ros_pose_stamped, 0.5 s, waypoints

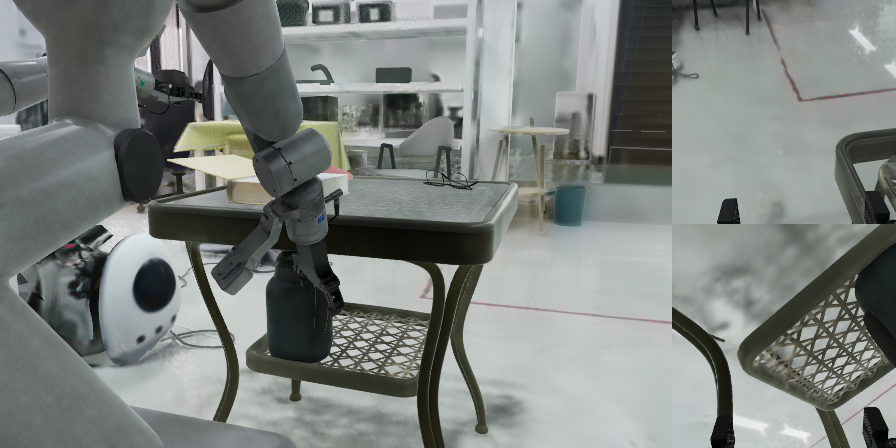R 133 -282 233, 56 9 -82, 47 78 40, 70. L 571 215 535, 96 -16 -23, -16 -99 3, 70. Camera -695 -595 500, 93 32 -18, 33 -95 0
right_pose: {position: {x: 0.1325, y: -0.2825, z: 0.2328}, orientation: {x: 0.299, y: 0.906, z: 0.136, w: 0.266}}
right_gripper: {position: 0.0704}
left_pose: {position: {x: 0.5710, y: 0.2153, z: 0.5355}, orientation: {x: 0.782, y: -0.053, z: 0.618, w: 0.063}}
left_gripper: {position: 0.0704}

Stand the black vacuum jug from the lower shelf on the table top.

right_pose: {position: {x: 0.2069, y: -0.2267, z: 0.1676}, orientation: {x: 0.066, y: 0.884, z: 0.027, w: 0.462}}
